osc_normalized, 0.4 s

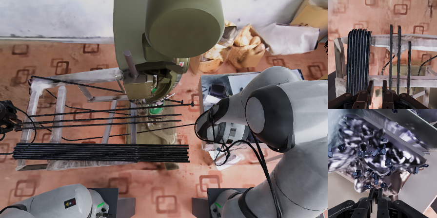R 354 -290 109, 0 0 -100, -83 -55 0, 10. L 313 570 344, 0 -1 -100, 100 6 0, 19. Camera 55 -19 1130, 38 0 -92, 0 -100 0

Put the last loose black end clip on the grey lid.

[0.259, -0.220, 0.077, 0.000, 0.000, 0.000, 1.00, 0.000, 0.000, 0.000, 0.000, 0.000, 0.000, 0.58]
